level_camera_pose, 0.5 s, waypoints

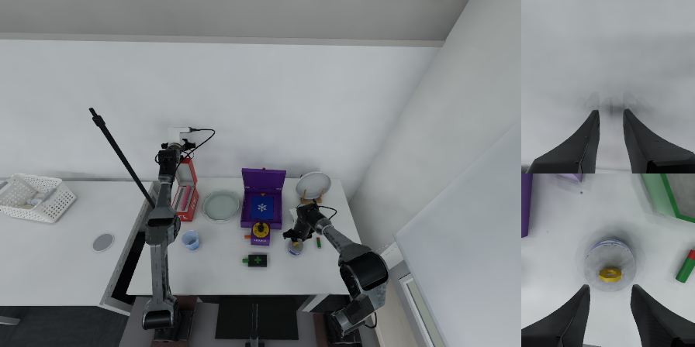R 174 842 376, 0 100 0, 97 0 23, 36. L -360 649 773, -10 43 90, 99 2 10, 21. Camera 934, 1 75 66, 100 -2 0
R543710344500600500597500523036 L410662443490543590599502510021

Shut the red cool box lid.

R544710344500600500597500524037 L409671436490561579599504510007
